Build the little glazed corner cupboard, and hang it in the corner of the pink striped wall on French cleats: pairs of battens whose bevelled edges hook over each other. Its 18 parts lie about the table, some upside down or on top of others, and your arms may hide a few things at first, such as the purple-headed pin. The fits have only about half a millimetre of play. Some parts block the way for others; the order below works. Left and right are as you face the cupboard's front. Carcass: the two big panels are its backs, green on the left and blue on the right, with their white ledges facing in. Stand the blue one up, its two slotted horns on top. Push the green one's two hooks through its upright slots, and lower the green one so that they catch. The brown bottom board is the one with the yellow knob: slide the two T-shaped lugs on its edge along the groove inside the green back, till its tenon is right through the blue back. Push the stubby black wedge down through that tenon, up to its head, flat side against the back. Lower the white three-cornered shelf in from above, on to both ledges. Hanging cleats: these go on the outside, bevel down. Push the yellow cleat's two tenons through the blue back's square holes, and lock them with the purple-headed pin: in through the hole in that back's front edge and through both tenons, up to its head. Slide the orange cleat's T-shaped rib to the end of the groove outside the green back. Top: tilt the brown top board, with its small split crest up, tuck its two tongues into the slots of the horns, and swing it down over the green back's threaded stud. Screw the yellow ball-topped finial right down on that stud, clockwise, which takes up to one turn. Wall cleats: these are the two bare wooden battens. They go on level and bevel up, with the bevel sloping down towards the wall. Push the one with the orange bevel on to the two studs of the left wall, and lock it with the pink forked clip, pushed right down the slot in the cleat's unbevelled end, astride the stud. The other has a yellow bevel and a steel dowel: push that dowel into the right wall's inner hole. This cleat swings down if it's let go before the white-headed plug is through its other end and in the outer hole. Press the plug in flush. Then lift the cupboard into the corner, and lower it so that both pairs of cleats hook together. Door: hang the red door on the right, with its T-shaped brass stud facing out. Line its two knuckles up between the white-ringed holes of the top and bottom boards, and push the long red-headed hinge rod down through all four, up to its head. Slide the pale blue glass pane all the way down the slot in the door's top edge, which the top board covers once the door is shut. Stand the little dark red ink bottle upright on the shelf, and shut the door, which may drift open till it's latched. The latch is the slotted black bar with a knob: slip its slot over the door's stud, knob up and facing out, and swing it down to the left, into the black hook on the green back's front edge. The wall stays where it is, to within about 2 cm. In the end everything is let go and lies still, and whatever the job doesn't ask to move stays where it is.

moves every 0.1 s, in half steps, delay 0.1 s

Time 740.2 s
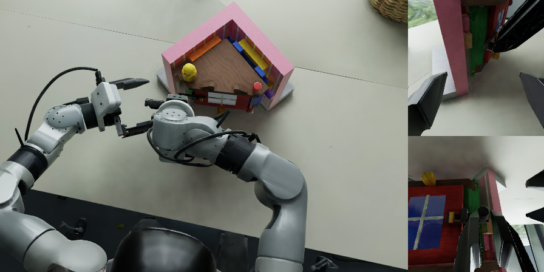C575 R488703321503584554401496511011e528664274 L476703322593519531532500405082e418675269

R510504503
R510502503
R507502502
R507502502
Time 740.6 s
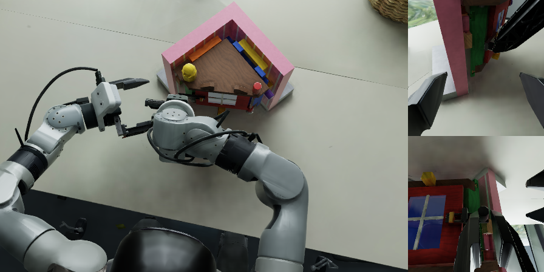C575 R488703321503584553401496511011e528664274 L476703322593519531532500405082e418675269

R505502502
R505502502
R505502502
R504504501
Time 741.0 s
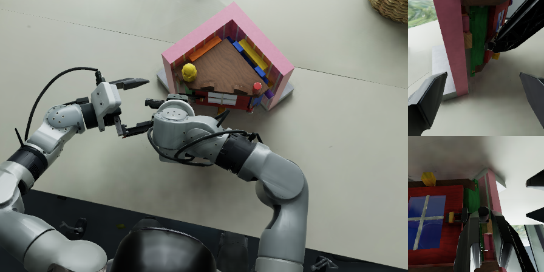C575 R488703321502585553401496511011e528664274 L476703322593519531532500405082e418675269

R504504501
R504502501
R504504501
R504504501
R504504501
R506502500
R508502499
R508502499
R508502499
R508502499
